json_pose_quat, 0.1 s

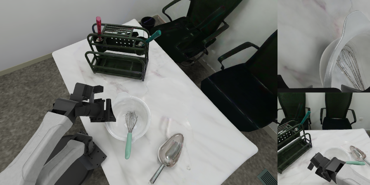R 161 -7 104, 46 -22 -86, 52 -72 46, 59. Camera 136 -215 724, 34 29 -90, 65 -76 0
{"arm": {"position": [0.161, -0.007, 0.104], "rotation": [0.185, 0.910, 0.322, 0.187], "gripper": 0.059}}

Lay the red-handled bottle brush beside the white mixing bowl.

{"arm": {"position": [0.161, -0.006, 0.110], "rotation": [0.185, 0.909, 0.321, 0.189]}}
